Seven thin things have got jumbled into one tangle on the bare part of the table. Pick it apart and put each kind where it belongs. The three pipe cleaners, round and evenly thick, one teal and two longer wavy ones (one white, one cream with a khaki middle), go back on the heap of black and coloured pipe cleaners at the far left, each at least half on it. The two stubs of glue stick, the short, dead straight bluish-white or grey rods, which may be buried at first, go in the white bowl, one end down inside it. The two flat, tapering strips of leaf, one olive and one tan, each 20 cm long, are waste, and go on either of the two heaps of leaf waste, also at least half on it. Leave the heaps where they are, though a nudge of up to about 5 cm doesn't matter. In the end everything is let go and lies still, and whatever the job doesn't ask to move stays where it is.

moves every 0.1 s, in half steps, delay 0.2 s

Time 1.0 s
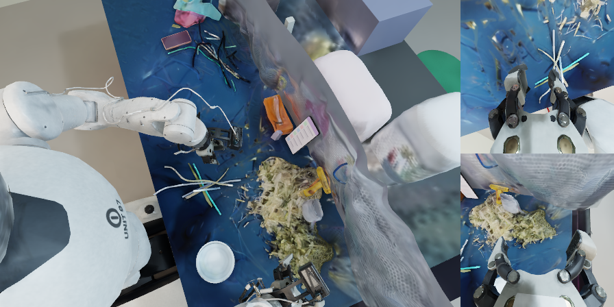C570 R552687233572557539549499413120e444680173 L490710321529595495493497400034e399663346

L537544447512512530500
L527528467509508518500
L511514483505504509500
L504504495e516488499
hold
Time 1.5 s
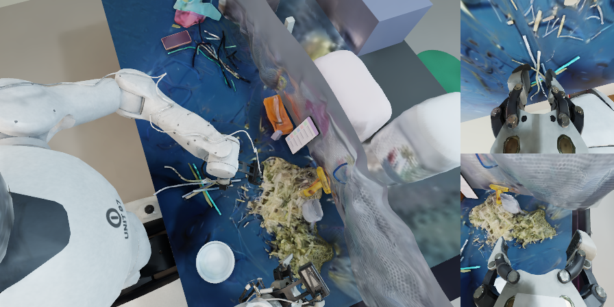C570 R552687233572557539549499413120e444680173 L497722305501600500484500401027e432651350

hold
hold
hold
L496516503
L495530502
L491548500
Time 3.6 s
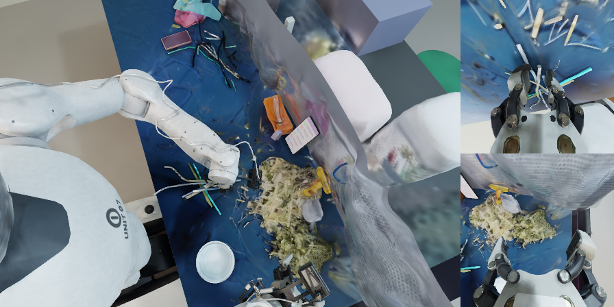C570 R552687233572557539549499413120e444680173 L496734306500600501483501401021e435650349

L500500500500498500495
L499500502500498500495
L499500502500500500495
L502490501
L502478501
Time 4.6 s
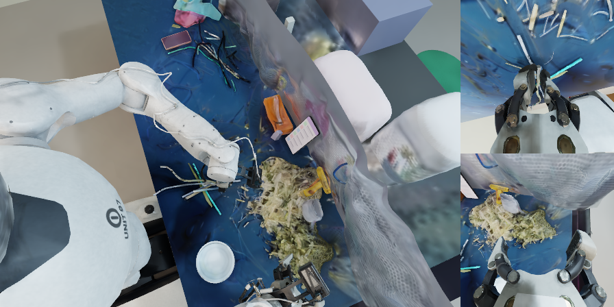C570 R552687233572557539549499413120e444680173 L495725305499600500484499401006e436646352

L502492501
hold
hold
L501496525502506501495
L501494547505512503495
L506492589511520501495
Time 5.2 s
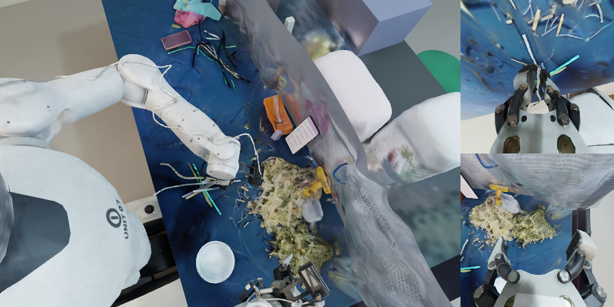C570 R552687233572557539549499413120e444680173 L496721306500600500482500402006e437641355

L507490619513528500495e486444542
L510492640516530499495e482438547
L512490646519532498495
L509496642517532497495
L508500639514532498495
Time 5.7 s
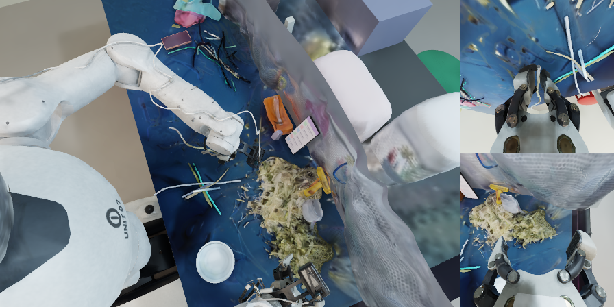C570 R552687233572557539549499413120e444680173 L498719331501599510459510409006e433632363

L507502641515530496495
L506502643516530494495
L503504641515530496495
L503504641515530496495
L505502640514530494495
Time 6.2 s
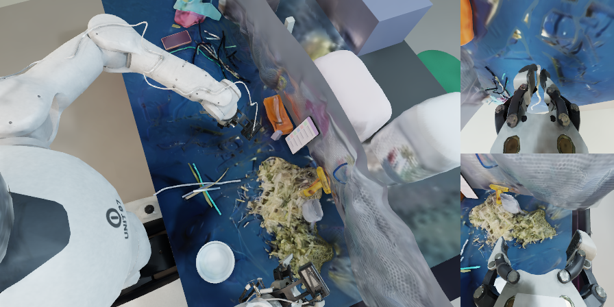C570 R552687233572557539549499413120e444680173 L501719367510597522433523429006e425625370

L503502641512528493495
L503504641512526493495
L502504643512526493495e491506500
L499512640506516496495e516518490
L496524636
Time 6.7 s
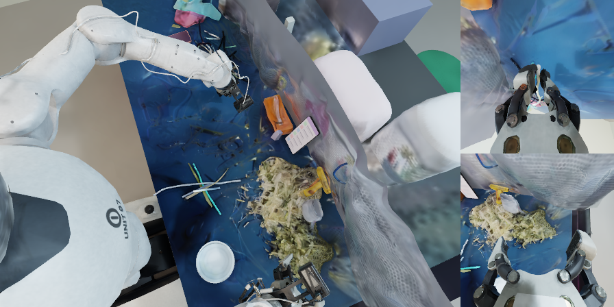C570 R552687233572557539549499413120e444680173 L504720402525593528418536456006e421622372

L501536594
L495546560
L495544524
L495532511
L496516505502500501521
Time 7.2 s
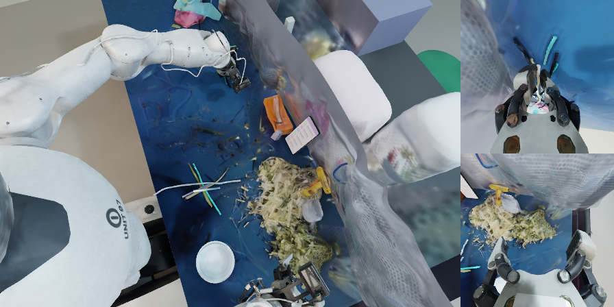C570 R552687233572557539549499413120e444680173 L505728425527592528417537459006e431629365

L497506501502500501521
L497500501500500500516
hold
hold
hold
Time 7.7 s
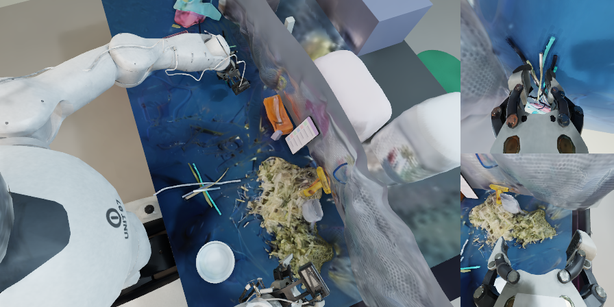C570 R552687233572557539549499413120e444680173 L504731426527592529416537459025e434632363

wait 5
R488506510498488504490 L498486499
R474510521497476507490 L497474496
R456520532490460511484 L499444497
R442526545487446514489 L501426494
R438530550482440514485 L505434498
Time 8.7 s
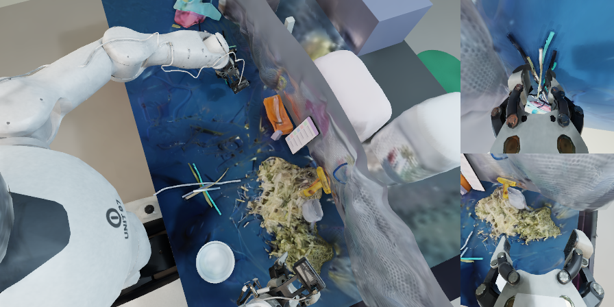C570 R548689237563561548560500420110e446679171 L503727426526592529416537459026e431629366

R436528549481438511490 L505454498
R435528551480438508484e575472465 L503478499
R437530552479438507489e586466469 L502490501
R436532549475436506484
R438528550477436502489
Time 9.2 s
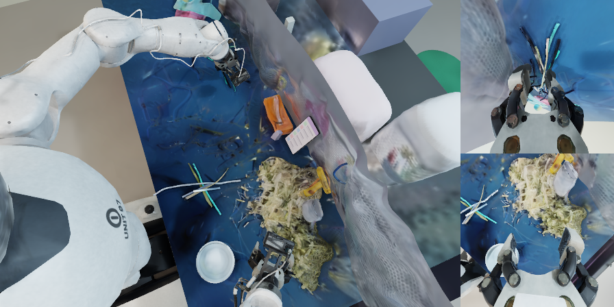C570 R530697250523575562594500465086e459674164 L503716425527592528417537459026e424622371

R436526554479438498484e583470520
R435528555479438498489e584466528
R438530550476436495485
R439528553478436491490
R434524559482436491485e575462561
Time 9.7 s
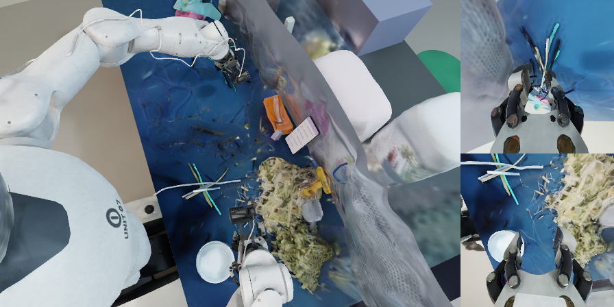C570 R512705263489587548597500523063e480667169 L503716425527592529416537459026e424622371

R436526554481436489489 Le504488500
R439528553481436484484 Le506488501
R436528554485436481489
R436528554487436480484 L504502497
R434528553487436480489e558412606 L502502496
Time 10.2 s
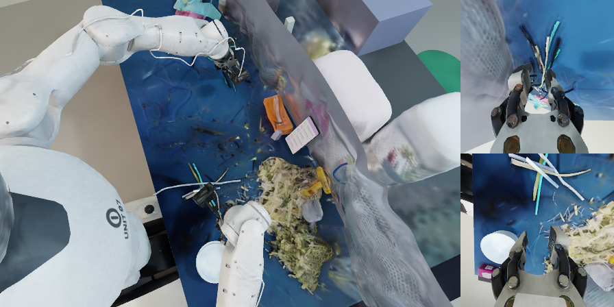C570 R494712277477595522568500573039e496658188 L503715426527592529416537459026e425621371

R436528554490436480494e566370621
R455528547490434471500
R456528545492436470500
R448528548495436473500e469400636
R463522535499452479500e465428601
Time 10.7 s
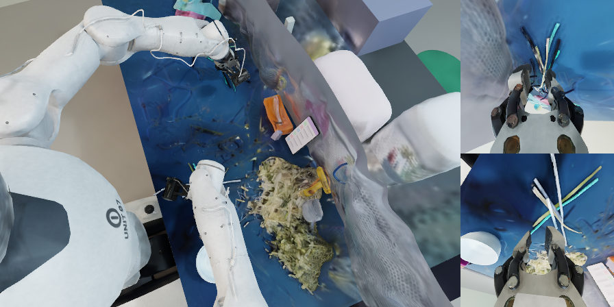C570 R477719291487599503516499599027e505637215 L503716425527592529416537459026e425621371

R481514526499466484500
R494508513500484491500
R496502505
hold
hold
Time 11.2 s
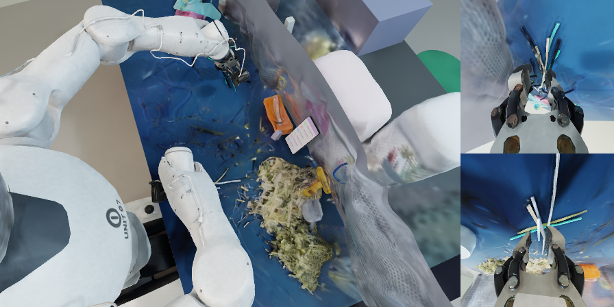C570 R469723298499600500484500599027e499625235 L503715425527592529416537459026e425620371

hold
R504514500
R504526502
R500544500e484504519
R496552503e479504525
R504540500
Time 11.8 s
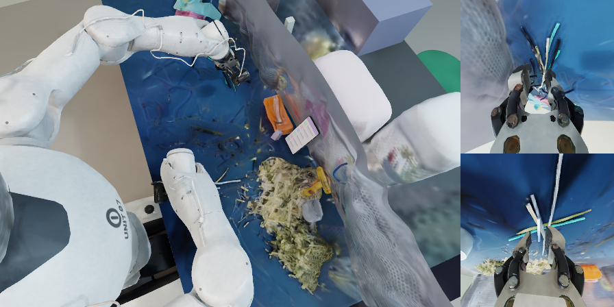C570 R469727299499600501484499599027e498626235 L503715425527592529416537459026e425620371

R501528498
R496516500
R497506501e494494508
Re497490507
hold
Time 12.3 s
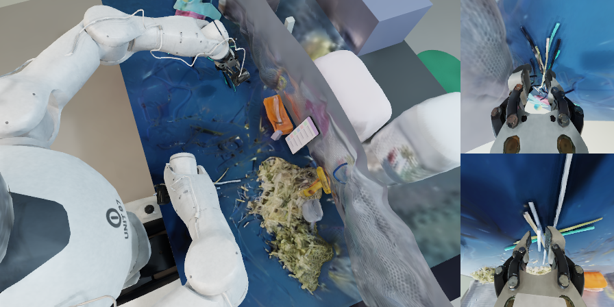C570 R470735299500600500484500599027e495627238 L503715425527592529416537459026e425620371

hold
hold
hold
R497500501500500500473
R498500499500500500473
R500500500500500500486
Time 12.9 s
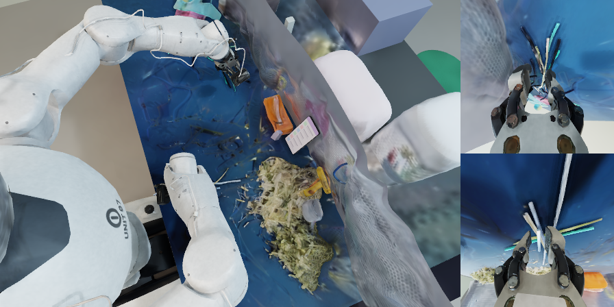C570 R470735299500600500484500599020e495626239 L503715425527592529416537459026e425620371

R500500500500500500495
R501500498500500500495
R501500498500500500495
R500490500
R500478500
R502456501
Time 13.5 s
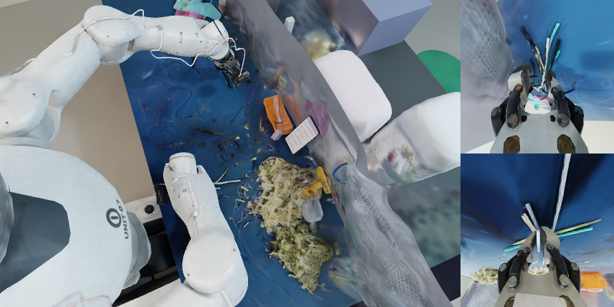C570 R469734299499600500484500599005e495625239 L503715425527592529416537459026e425620371

R502438501e510444503
R503442504e506440505
R505452503
R500474500
R501490503
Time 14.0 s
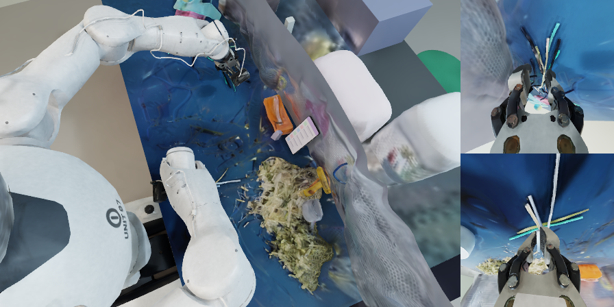C570 R469723299499600500485500599005e497617239 L503715425527592529416537459026e425620371

hold
hold
hold
R503482486498500504495
R505464471498500508495
R510438438498504517495
